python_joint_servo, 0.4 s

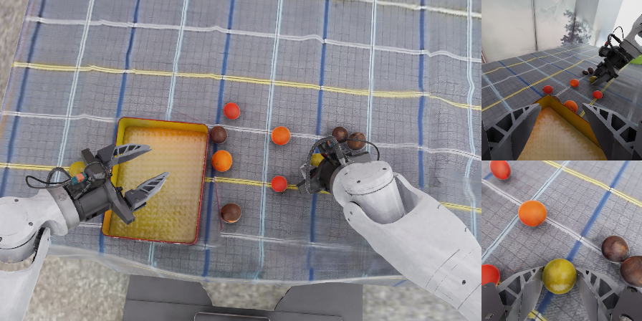R joints -63 -41 26 -98 65 38 -19, 414 -144 16, 43 26 -86, 51 -86 0, 39. L joints 119 -57 -98 -111 -19 11 -45, 352 163 149, 59 -71 -38, -75 -66 7, 53. Camera 148 -12 1035, 25 2 -97, 10 -100 0
right.servo_j([-1.098, -0.709, 0.460, -1.715, 1.142, 0.656, -0.325])
right.gripper.move(0.039)
left.servo_j([2.077, -1.000, -1.710, -1.932, -0.335, 0.186, -0.790])
left.gripper.move(0.053)

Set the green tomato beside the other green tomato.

right.servo_j([-1.097, -0.712, 0.460, -1.714, 1.142, 0.657, -0.327])
right.gripper.move(0.026)
left.servo_j([2.056, -1.103, -1.601, -1.966, -0.327, 0.074, -0.781])
